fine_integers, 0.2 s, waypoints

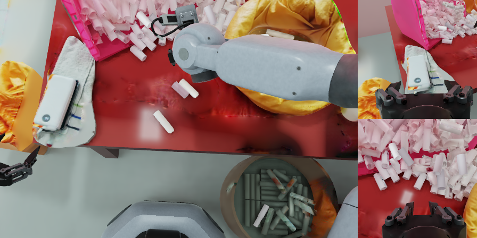R 579 -43 92, 42 10 -90, 33 -94 5, 33. L 306 329 146, 79 -21 -57, -27 -96 -3, 90. Camera 176 -51 907, 26 1 -97, 5 -100 0
57929,-4252,9221,-29931,-5194,-6864,3303,30578,32927,14586,26676,-3908,14016,8980

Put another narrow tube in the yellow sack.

49538,-3053,7727,-29261,-7762,-6109,3326,30578,32927,14586,26676,-3908,14017,8980
